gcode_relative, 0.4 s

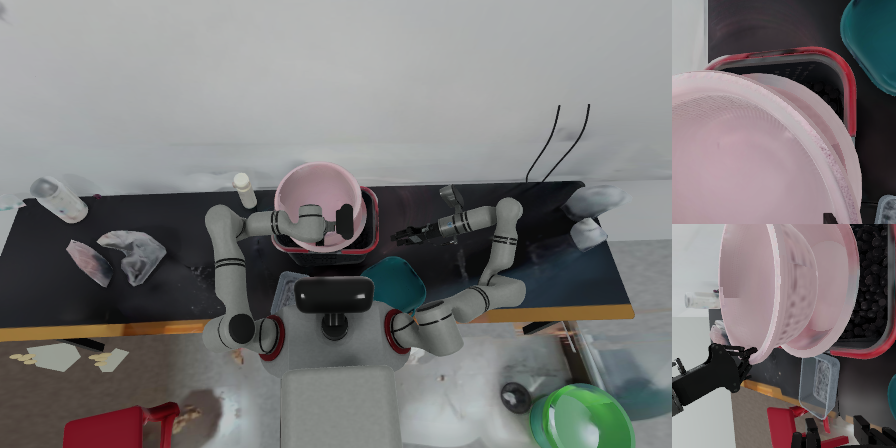R 297 -205 356, 3 83 -56, -2 -56 -83, 35. L 352 30 309, 35 -6 -94, -94 4 -35, 3. Camera -191 9 1435, 45 -2 -89, -4 -100 0

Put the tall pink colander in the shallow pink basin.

T1 G91 G1 X0.0 Y0.0 Z0.0 A0.0 B0.0 C0.0 S35.2
T2 G91 G1 X-0.3 Y-2.1 Z-7.8 A0.0 B-0.1 C-0.2 S0.0
